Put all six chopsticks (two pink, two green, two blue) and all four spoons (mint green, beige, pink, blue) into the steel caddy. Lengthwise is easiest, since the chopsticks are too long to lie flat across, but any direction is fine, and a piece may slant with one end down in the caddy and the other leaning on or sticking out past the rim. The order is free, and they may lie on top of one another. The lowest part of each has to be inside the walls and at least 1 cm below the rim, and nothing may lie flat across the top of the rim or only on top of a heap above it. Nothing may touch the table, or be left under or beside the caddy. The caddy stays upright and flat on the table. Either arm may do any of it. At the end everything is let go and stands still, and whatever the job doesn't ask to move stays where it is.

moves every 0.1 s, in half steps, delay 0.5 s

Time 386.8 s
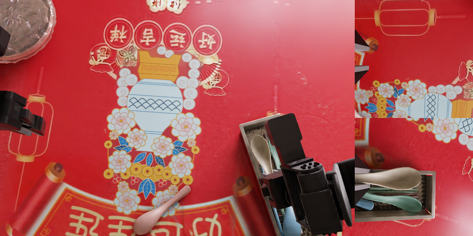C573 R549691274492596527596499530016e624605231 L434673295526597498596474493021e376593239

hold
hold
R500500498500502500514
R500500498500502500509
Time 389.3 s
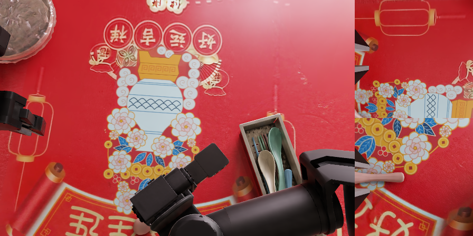C573 R495701262500600500562500421030e570634256 L434673295526597498596474493021e376593239

R498538500
R500542498
R500534498e490500503
R500518500498502498471e491494511
R502504504502500498471
R500500502502500500482
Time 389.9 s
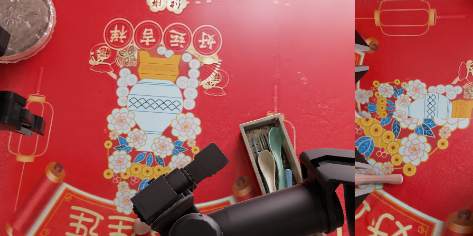C573 R495704263500600501562501422030e570634256 L434673295526597498596474493021e376593239

R500500500500500500485
R502500500500500500485
R502500500500500500485
R500476500
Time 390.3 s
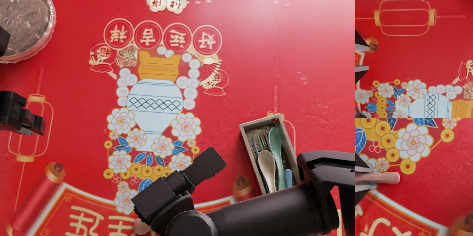C573 R495709262500600500562500421017e569635255 L434673295526597498596474493021e376593239

R500450500
R511426507
R521414509
R529436510e521446543
R529462510e522452535
R519482509
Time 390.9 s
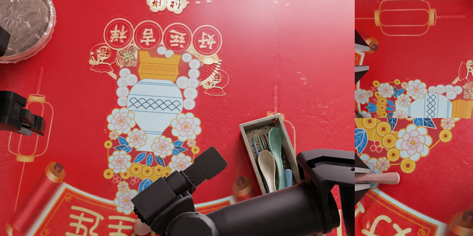C573 R496706262501600500562499421016e569633257 L434673295526597498596474493021e376593239

R506494506
hold
hold
hold
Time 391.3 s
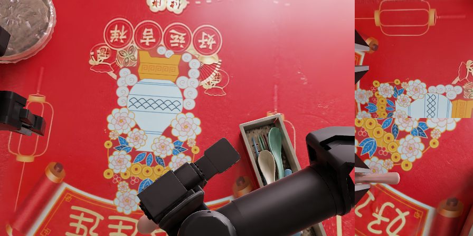C573 R500693263500600499562500421016e572626264 L434673295526597498596474493021e376593239

R518500503500488500490
R537500508500476500490
R565500518500460498490
R584498525500446500490e604418503
R598496532502442500490e610402497
R603494535504440498490
